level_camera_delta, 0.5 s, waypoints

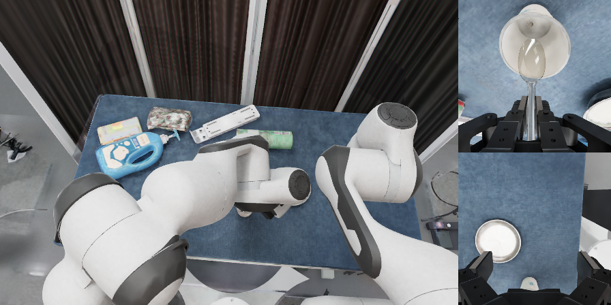R 310 867 357, -1 100 -1, -8 -1 -100, 85. L 55 1036 418, -37 87 33, -67 -1 -74, 7. Camera 1172, 2 89 46, 100 -2 0

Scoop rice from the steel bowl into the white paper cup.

L511479529468495463494
